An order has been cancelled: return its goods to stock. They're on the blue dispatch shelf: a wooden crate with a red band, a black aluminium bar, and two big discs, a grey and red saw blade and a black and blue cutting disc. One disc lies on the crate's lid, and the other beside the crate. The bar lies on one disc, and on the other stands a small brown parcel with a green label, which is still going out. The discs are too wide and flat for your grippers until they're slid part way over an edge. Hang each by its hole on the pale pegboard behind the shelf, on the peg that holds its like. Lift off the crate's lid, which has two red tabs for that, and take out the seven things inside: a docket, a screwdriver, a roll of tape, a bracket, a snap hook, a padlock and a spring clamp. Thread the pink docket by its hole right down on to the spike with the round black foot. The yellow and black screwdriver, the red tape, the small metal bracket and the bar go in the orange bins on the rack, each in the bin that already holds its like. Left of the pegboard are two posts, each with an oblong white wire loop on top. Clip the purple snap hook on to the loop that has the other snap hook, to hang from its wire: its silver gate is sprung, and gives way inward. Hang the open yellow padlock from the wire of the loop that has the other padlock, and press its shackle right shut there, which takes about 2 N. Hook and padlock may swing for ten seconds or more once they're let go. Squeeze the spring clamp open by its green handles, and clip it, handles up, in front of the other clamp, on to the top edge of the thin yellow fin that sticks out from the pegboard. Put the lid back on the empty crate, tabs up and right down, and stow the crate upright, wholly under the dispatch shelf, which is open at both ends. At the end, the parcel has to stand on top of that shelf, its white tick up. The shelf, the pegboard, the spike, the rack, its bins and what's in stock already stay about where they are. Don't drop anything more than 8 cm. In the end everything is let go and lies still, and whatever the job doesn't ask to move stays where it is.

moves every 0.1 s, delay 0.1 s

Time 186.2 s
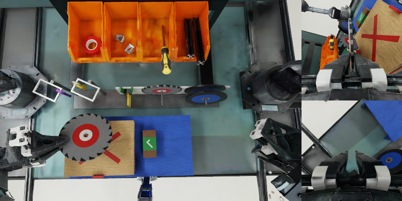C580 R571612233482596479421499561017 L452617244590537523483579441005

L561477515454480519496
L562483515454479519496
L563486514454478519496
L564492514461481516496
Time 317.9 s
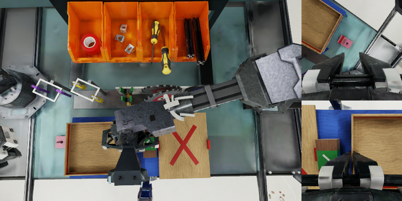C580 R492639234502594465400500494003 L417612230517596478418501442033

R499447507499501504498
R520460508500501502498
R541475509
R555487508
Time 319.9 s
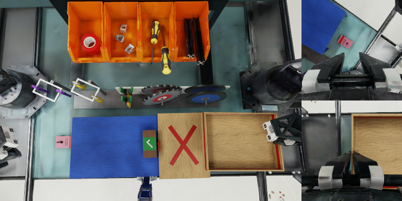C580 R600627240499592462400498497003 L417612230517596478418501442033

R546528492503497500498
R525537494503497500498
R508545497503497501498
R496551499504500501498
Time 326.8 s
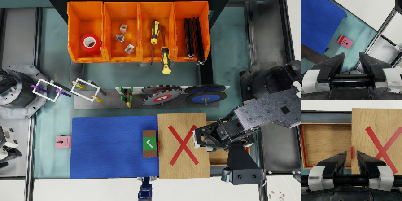C580 R552640236500593464400498494023 L417612230517596478418501442033

R501515500
R501511500
R501507500
R501504501
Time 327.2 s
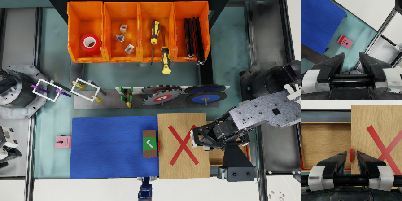C580 R552643236500593464400498494023 L417612230517596478418501442033

R501504501
R502503500
R501503500
hold
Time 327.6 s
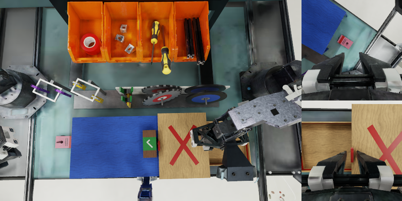C580 R552644236501594465400498494023 L417612230517596478418501442033

hold
hold
hold
R500500500500500500477
R500500500500500500477
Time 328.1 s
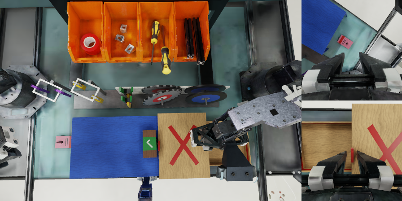C580 R552644236501594465400499494011 L417612230517596478418501442033

R500500500500500500489
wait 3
R499495499499500501496
R498489498499500502496
R500483498
R501478497
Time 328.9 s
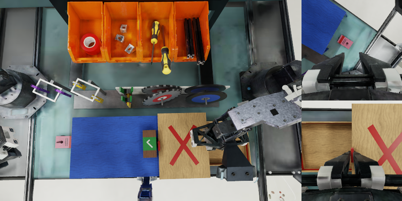C580 R553643237501594465400499495005 L417612230517596478418501442033

R514478486498511502496
R528481474498522501496
R539485465498527501496
R540486462498528502496
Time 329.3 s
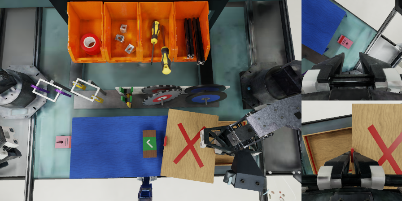C580 R558638232495594465401500516005 L417612230517596478418501442033

R531486466498529503496
R523485469497529504496
R514490478499529503496
R508495483500529502496
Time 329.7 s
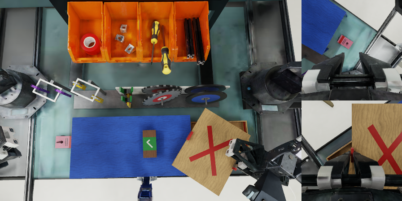C580 R570635219480594471420501560005 L417612230517596478418501442033

R503495485500530502496
R503495486500530503496
R503494486499530503496
R504493485499530503496
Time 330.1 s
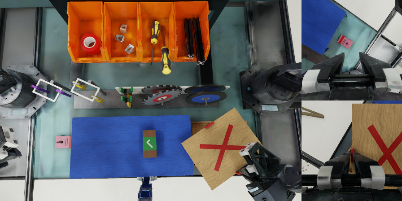C580 R572636216470594483452501588005 L417612230517596478418501442033

R503493485500530502496
R504494486500530502496
R500503492500522502496
R497513498501515502496
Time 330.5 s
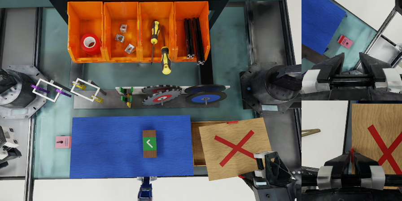C580 R573637213466594496489500599005 L417612230517596478418501442033

R491521503501507503496
R488527505501502503496
R486529507
R485530508
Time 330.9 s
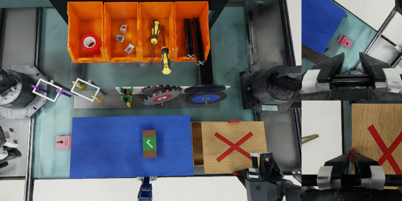C580 R571646214465594499495499600005 L417612230517596478418501442033

R487523505
R490517502
R493510501
R494506501
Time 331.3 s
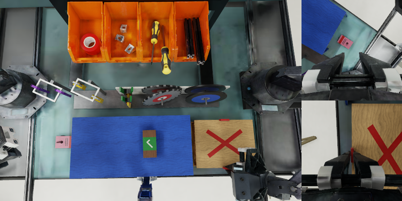C580 R567653215465594500496499600005 L417612230517596478418501442033

R495502500
R496500501
R497499501
R497498501
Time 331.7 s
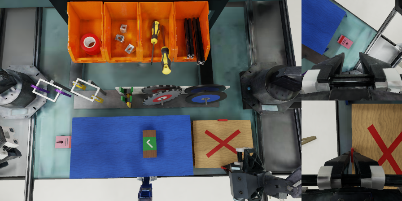C580 R567654215465594499495499600005 L417612230517596478418501442033

R497498500
R497498500
R498498500
hold
hold
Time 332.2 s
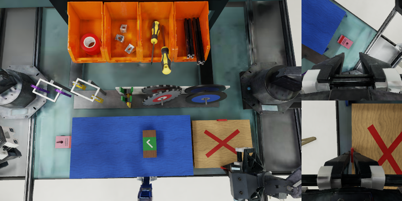C580 R567654215464593500495499600005 L417612230517596478418501442033

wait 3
R500500501
R500501500
R500502500
R500503500
R501505500
R501507500
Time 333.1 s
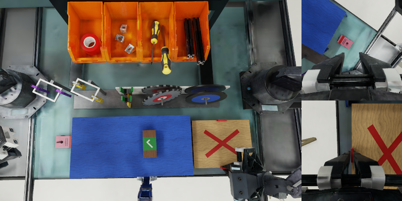C580 R566654215463593499495499600005 L417612230517596478418501442033

R501509501
R501509501
R501508500
R501506500
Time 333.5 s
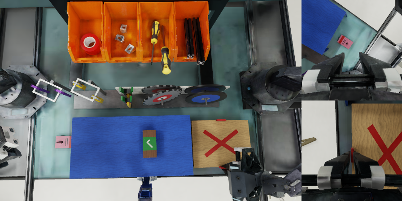C580 R566657215463593499495499600005 L417612230517596478418501442033

R501505500
R501504501
R501503501
R501503501
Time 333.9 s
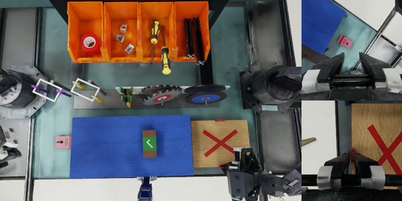C580 R566657215463593499495499600005 L417612230517596478418501442033

R501503501
R501502500
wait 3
R500501501500500499514
R500500500500500499513
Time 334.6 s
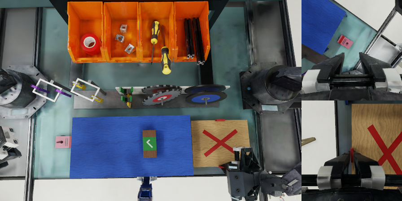C580 R566658215464593500495499600007 L417612230517596478418501442033

R500500500500500499509
hold
hold
hold
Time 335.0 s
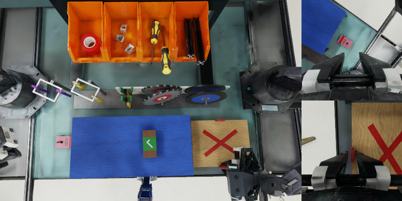C580 R567658215464593500495499600017 L417612230517596478418501442033

R498492497499500501500
R498484494497500501500
R499473494498497501500
R499465495499495501500
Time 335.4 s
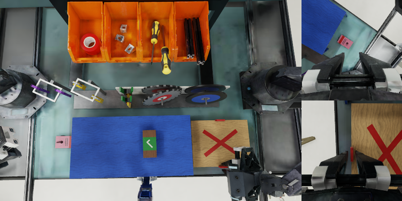C580 R567655215464593499494498600017 L417612230517596478418501442033

R507473503507479502500
R514482510514463502500
R521490512519451502500
R524494513521445503500
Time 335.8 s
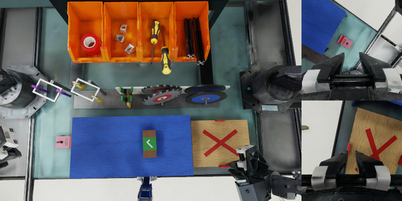C580 R571649218464593500456483588017 L417612230517596478418501442033

R524498513522444503500
R524499513522443503500
R523500514522444503500
R523500513522444503500
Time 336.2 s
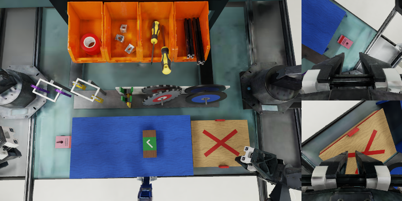C580 R580649225462592500411463529017 L417612230517596478418501442033

R523502514523444503500
R523503514523444503500
R524504514524444504500
R524506514524444504500
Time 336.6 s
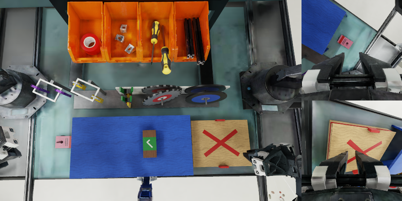C580 R588650231459591499420464453017 L417612230517596478418501442033

R523507515525444504500
R523509515525445504500
R521510515524450504500
R519510514522455504500
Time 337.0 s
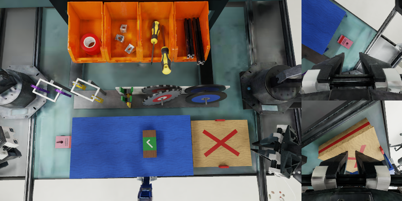C580 R594653238457590498473485405017 L417612230517596478418501442033

R513507510516468503500
R509506508511479502500
R505504505506490502500
R503502503503495501500
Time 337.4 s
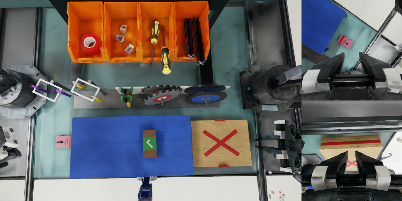C580 R597654240455589497503499400017 L417612230517596478418501442033

R502502503
R501502503
R501502502
R501502502
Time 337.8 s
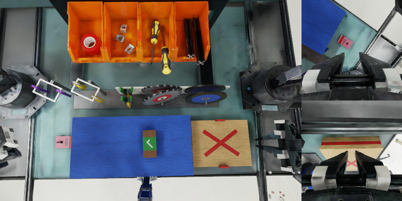C580 R597654241455589498505500400017 L417612230517596478418501442033

R501501502
R501501501
hold
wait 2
R500503501500500500540
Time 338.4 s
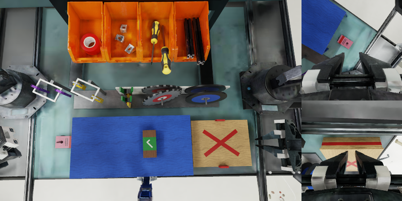C580 R597655241455589498506500400017 L417612230517596478418501442033

R500505501501500500540
R500509501501501500529
R500511500500501500510
R500516500
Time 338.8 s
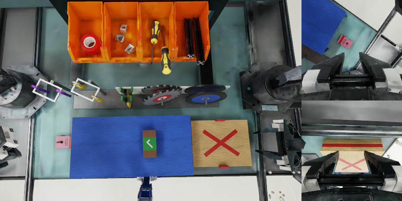C580 R597657241454589499506502400059 L417612230517596478418501442033

R500520500
R499523501
R499523500
R494515500500501501500
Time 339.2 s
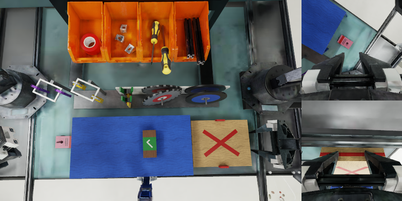C580 R597665241454589499506501400059 L417612230517596478418501442033

R488507501500502503500
R480502502500503503500
R475501501500503503500
R468500501500502504500
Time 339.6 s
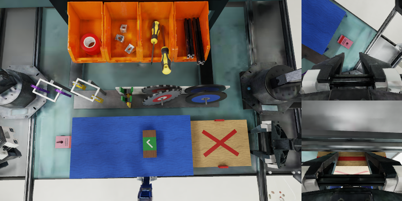C580 R593666240452587499505501400059 L417612230517596478418501442033

R462500501500502504500
R459499499499501504500
R458498497498502504500
R459498496499501505500
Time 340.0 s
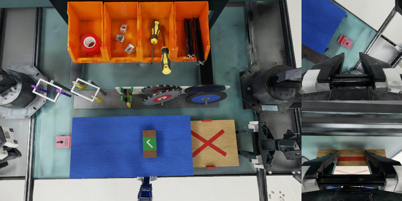C580 R581666240448585499504501400059 L417612230517596478418501442033

R459498496499501505500
R458498497499501504500
R458498498499501504500
R457497498499501505500
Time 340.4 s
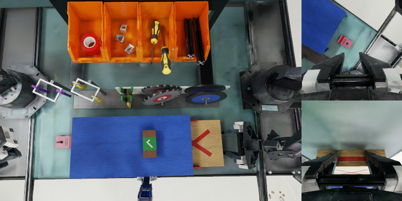C580 R566667240443582499504502400059 L417612230517596478418501442033

R458497497499501505500
R457497497498501505500
R457497498498501505500
R470496498498501503500
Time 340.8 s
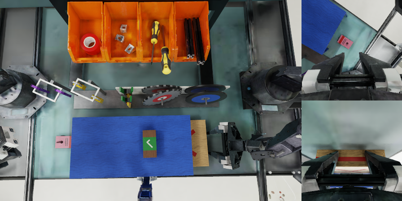C580 R553667239439579499505502400059 L417612230517596478418501442033

R474496499498502503500
R475496499498501503500
R473496500498502503500
R479496500498502503500
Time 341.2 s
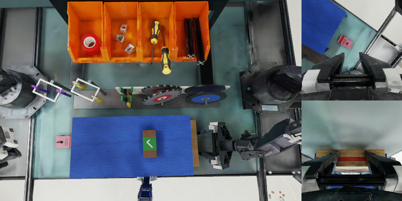C580 R545667239437578498505502400059 L417612230517596478418501442033

R482496500498502503500
R483496500499502502500
R483495500498502502500
R485495500498502502500
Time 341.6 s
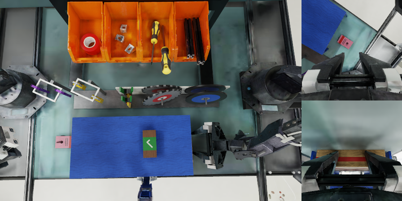C580 R541667239436577498505502400059 L417612230517596478418501442033

R485496501499502502500
R487495500498502502500
R487495501498502502500
R487495501498501502500
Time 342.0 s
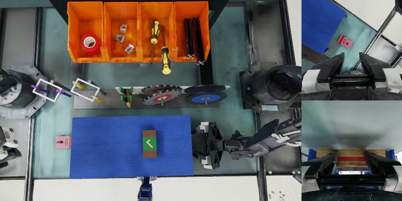C580 R539667239435576499505502400059 L417612230517596478418501442033

R489495501498502502500
R491495501498502502500
R493495500498502501500
R493495500498502501500
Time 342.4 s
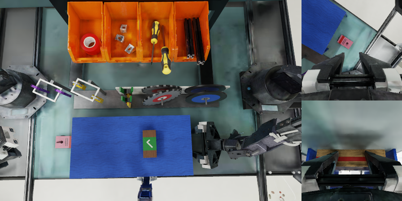C580 R537667239435576498505502400059 L417612230517596478418501442033

R493495500498502502500
R494495501498502501500
R495496500
R497497500
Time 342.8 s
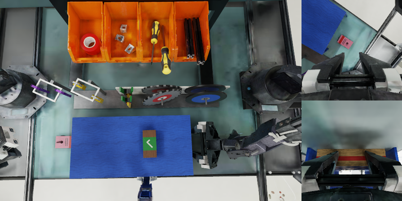C580 R536666239435576498504501400059 L417612230517596478418501442033

R498497500
R499498500
R499498499
R500498499
R500498499
